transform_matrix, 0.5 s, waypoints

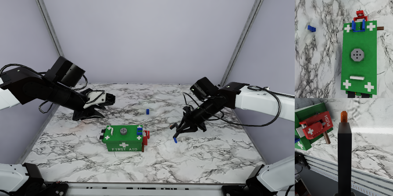R 191 -137 162, -7 62 -79, -25 -77 -58, 10. L 201 167 251, 32 -53 -78, -94 -7 -34, 33. Camera -175 -1 643, 76 0 -65, 1 -100 1
right matrix: 0.967 -0.245 -0.071 0.191 -0.151 -0.774 0.615 -0.137 -0.206 -0.584 -0.785 0.162; gripper: 0.010
left matrix: -0.123 -0.938 0.325 0.201 -0.846 -0.072 -0.528 0.167 0.519 -0.340 -0.785 0.251; gripper: 0.033

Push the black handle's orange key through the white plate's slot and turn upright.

right matrix: 0.950 0.140 -0.279 0.197 0.306 -0.593 0.745 -0.048 -0.061 -0.793 -0.606 0.194; gripper: 0.000
left matrix: -0.548 -0.813 0.198 0.211 -0.720 0.339 -0.605 0.099 0.425 -0.474 -0.771 0.252; gripper: 0.034
